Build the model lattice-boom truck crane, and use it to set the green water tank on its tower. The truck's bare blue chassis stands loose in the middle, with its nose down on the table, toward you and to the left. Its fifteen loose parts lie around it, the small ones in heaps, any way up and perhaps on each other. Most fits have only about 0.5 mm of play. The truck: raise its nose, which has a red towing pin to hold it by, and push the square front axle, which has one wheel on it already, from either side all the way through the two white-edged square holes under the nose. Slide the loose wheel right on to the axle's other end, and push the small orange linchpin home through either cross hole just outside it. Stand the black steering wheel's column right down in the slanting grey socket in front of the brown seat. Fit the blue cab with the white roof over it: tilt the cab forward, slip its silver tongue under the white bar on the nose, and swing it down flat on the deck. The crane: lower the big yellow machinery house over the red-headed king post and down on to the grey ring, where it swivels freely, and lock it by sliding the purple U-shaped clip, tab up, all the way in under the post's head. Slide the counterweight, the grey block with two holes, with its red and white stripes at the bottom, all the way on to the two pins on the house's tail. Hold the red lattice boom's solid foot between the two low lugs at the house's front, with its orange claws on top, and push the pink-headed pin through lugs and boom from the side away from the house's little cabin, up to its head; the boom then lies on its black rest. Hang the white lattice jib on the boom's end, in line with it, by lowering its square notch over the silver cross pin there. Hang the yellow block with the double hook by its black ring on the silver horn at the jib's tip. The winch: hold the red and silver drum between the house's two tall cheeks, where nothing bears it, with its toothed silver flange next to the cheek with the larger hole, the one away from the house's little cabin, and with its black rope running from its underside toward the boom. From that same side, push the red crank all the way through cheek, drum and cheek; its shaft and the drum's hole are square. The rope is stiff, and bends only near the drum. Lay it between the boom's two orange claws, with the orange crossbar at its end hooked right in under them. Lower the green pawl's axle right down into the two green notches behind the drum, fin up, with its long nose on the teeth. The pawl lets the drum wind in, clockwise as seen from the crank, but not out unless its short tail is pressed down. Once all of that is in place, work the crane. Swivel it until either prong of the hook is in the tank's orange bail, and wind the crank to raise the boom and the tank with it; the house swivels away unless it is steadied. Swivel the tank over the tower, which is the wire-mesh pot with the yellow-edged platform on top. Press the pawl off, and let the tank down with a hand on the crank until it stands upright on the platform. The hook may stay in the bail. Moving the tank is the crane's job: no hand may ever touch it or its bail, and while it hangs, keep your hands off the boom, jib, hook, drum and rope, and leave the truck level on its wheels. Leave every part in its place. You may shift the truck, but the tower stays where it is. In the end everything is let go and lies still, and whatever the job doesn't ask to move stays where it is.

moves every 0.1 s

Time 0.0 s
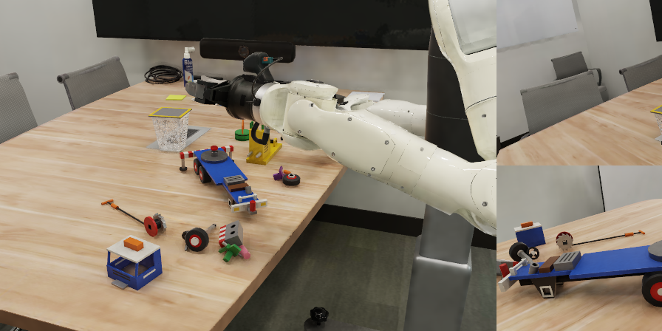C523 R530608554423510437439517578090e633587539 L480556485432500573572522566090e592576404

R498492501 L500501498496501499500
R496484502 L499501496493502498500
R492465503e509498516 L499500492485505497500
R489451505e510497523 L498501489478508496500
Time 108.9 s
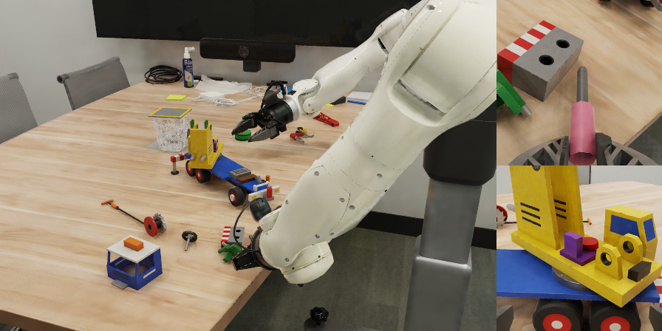C523 R495611569425526440437499578069e606545601 L507624451484556582590474535014e556522380

L482458494502500501490
L473449489503500502490
L457464481504499503490
L450483475504500502490
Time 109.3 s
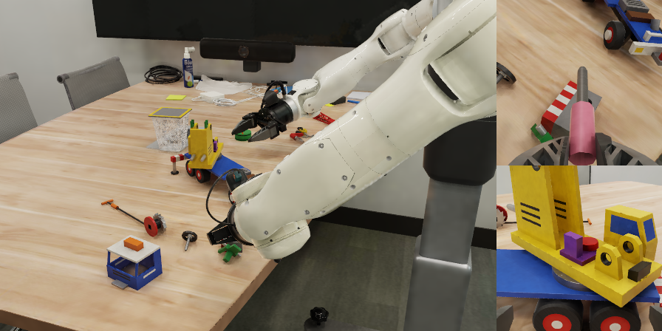C523 R495611569425526440437499578069e606545601 L495610446484551585590473533014e560521379

L455515475502500502490
L461537479
L479549484499500500490
L485545488500500500490e473538529
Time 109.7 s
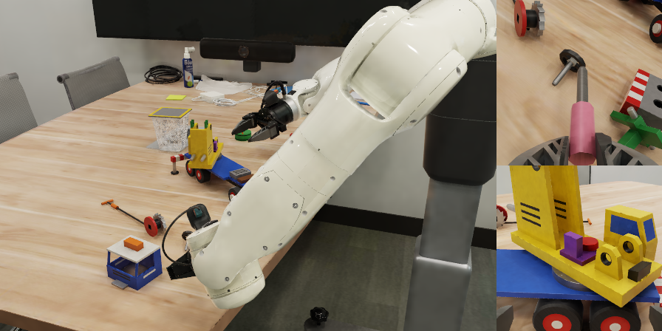C523 R495611569425526440437499578069e606545601 L482622439483548586591474533014e543528389

L495531493e488530518
L497517497
L498508499
L499506500
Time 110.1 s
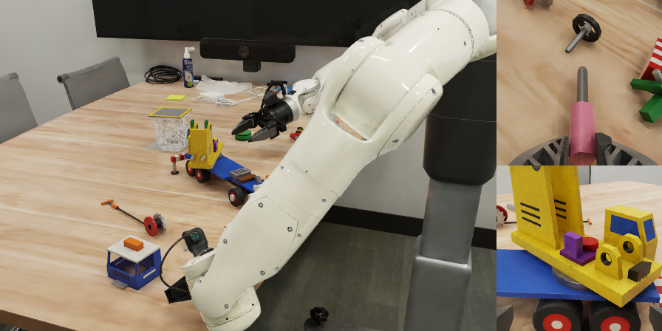C523 R495611569425526440437499578069e606545601 L481629437483548586591474533014e540536394

L498503500
L498502501
hold
hold
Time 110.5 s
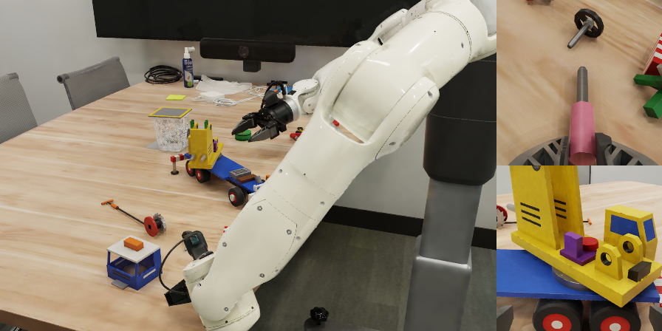C523 R495611569425526440437499578069e606545601 L481630437483548586591474533014e540537395

hold
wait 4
L500500500500500500514
L500500500500500500508
L500500500500500500505
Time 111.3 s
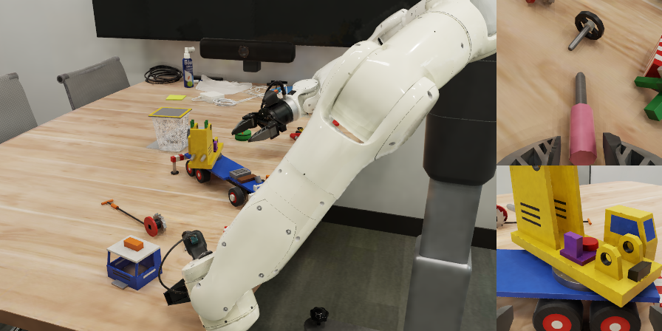C523 R495611569425526440437499578069e606545601 L480630437483548586591474533023e540537394

hold
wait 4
L503493489499501501500
L506487478498501502500
L509485484492505510500
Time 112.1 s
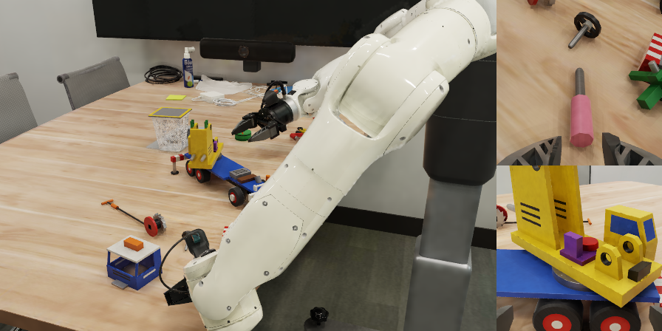C523 R495611569425526440437499578069e606545601 L481628433483549585592476532022e541535392

L512487499488509516500
L512483511487511519500
L513484513485512521500
L513483515486512521540
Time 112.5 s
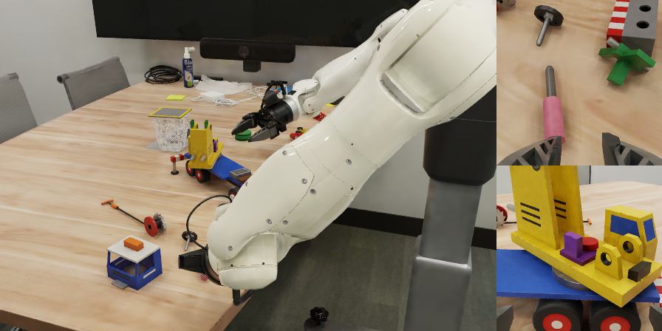C523 R495611569425526440437499578069e606545601 L487623434480565573598512516029e553523382

L513484516486513521540
L511486518485514520532
L510488519485514519513
L508490521484515518500
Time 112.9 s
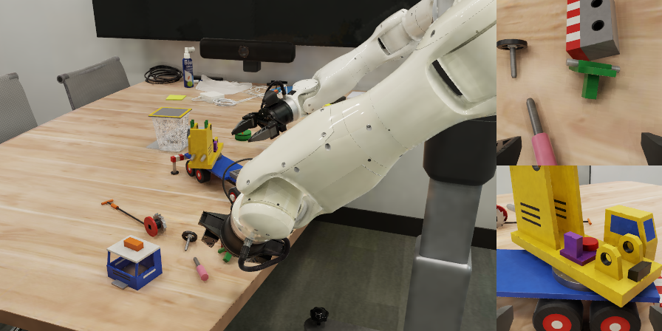C523 R495611569425526440437499578069e606545601 L492620439474576560591540489067e564519377

L508493521483516517500
L507493523483517516500
L508494523483518515500
L509495523482519513500
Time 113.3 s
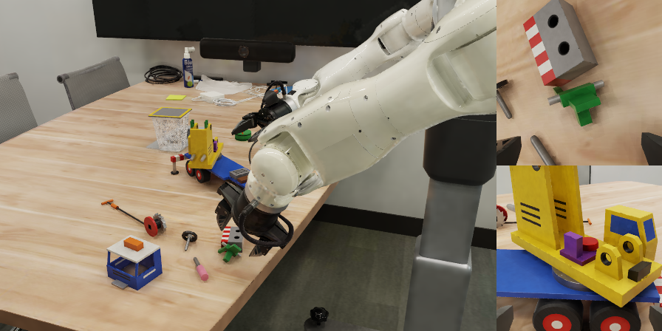C523 R495611569425526440437499578069e606545601 L495618446470584545573551454067e565519377

L509496523482519512500
L508495523482520511500
L508496523481520510500
L505496524481521509500
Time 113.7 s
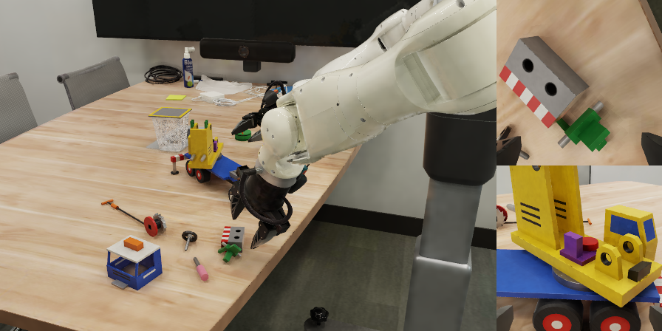C523 R495611569425526440437499578069e606545601 L498617454467590528548541423067e558520380

L503496524481521507500
L499495523481520506500
L498495523481520505500
L497496521484519504500e473513521
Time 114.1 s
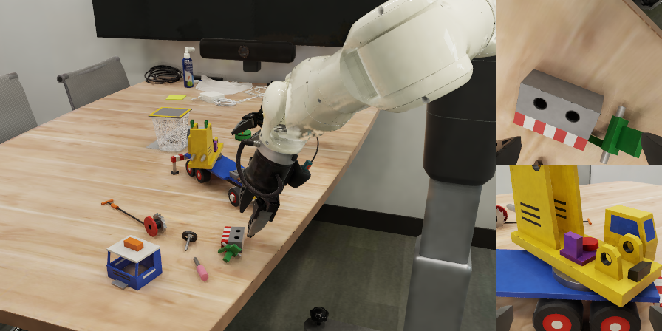C523 R495611569425526440437499578069e606545601 L498616461467593512523521405067e545522387

L497497519486517504500e479514519
L498499514489512503500
L498499512491510502500
L497499507494506502500
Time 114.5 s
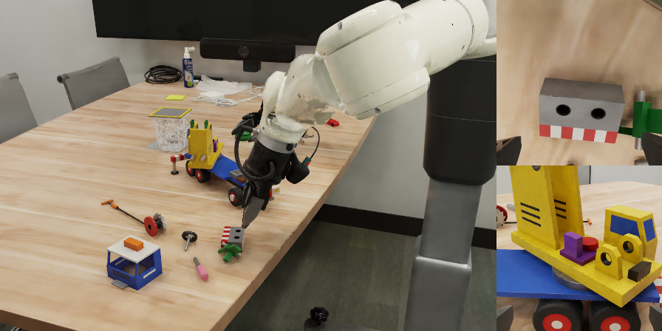C523 R495611569425526440437499578069e606545601 L497616467464593502502503400067e537526394

L498499504497504501500
hold
hold
hold
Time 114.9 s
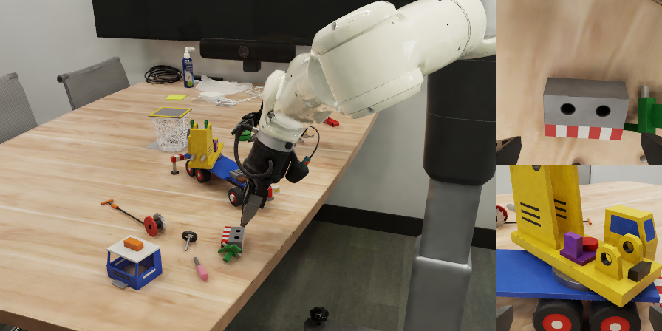C523 R495611569425526440437499578069e606545601 L497616468464593501500501400067e536527395

hold
L498506500500501508500
L497514499500502516500
L506521500500503515500
L506521499500503515500
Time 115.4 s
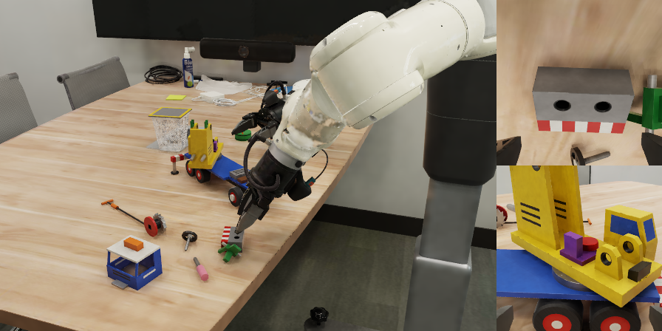C523 R495611569425526440437499578069e606545601 L494620468444583502497501400067e536530396

L504520499500503515500
L503520498499503513500
L503513498499502507500
L500511498
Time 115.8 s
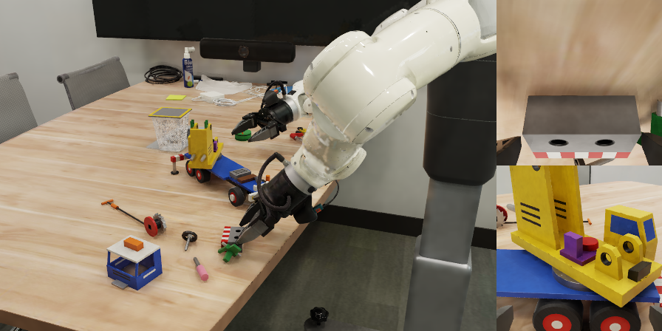C523 R495611569425526440437499578069e606545601 L495625468432573504494500400067e535535399

L495509500500500502500
L495509500
L499506500500501501500
L498504500
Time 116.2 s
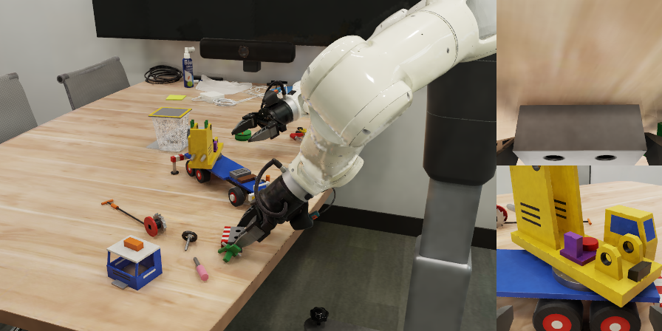C523 R495611569425526440437499578069e606545601 L492628467430571504493499400067e534537400

L497506500
L495506500
L495506500
L497504501
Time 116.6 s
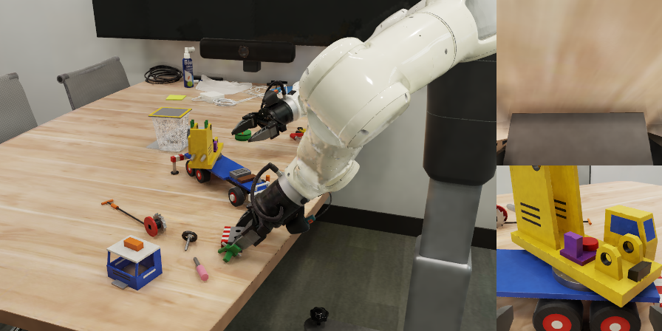C523 R495611569425526440437499578069e606545601 L491630467430571504493499400067e534537401

L499502501500500500483
L500501501500500500483
L501501500500500500489
L501501500500500500489
L501501500500500499489
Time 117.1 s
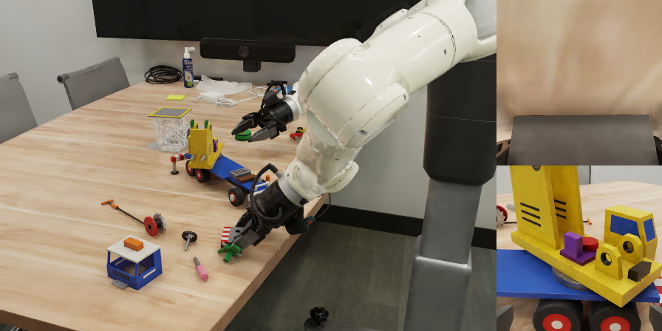C523 R495611569425526440437499578069e606545601 L490630468430571504493499400062e534538402

hold
hold
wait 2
R499500493 L500488502502499499490
R498499486 L499476504504498498490
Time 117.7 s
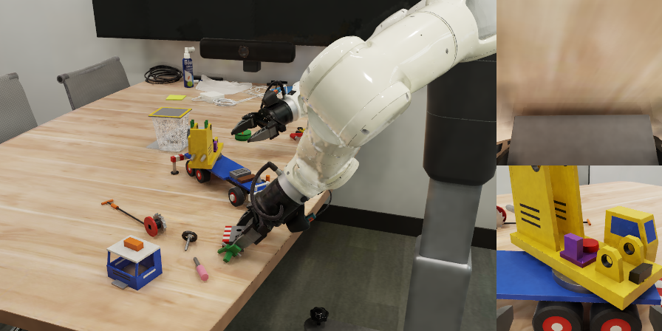C523 R495611568424526440438499578069e606546601 L491628468431573505494501400062e534536400

R496497469 L492476514513493493490
R493496456 L488485522521489489490
R492494447 L483487526524488489490
R493494446 L483489524523488488490
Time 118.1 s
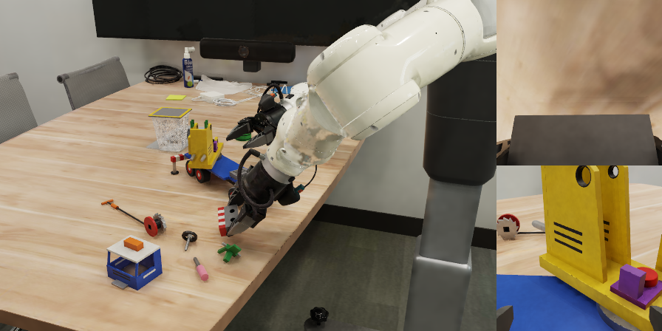C523 R492609551424526440438499579069e604546600 L488623477443581518512529405062e536533397

R494495455 L483490524522487486490
R496496463e496511493 L483490524521486485490
R497497477e499510495 L483489524520486485490
R498497484 L484490524520487484490e499509504
